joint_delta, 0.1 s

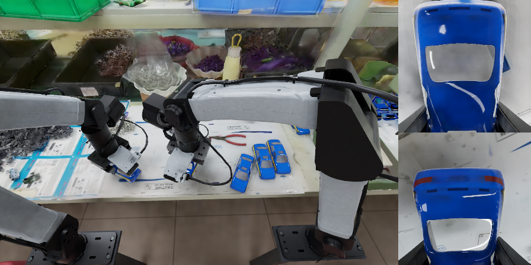R joints 60 114 92 -65 9 -98, 216 14 80, 16 -4 -99, 38 93 2, 51. L joints -14 90 47 -48 -1 106, 231 254 19, 0 1 -100, -87 50 1, 52. Camera -79 0 549, 64 -2 -77, -3 -100 0

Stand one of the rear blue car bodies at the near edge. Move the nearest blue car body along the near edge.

R536528465581494324459 L503495498498503504459
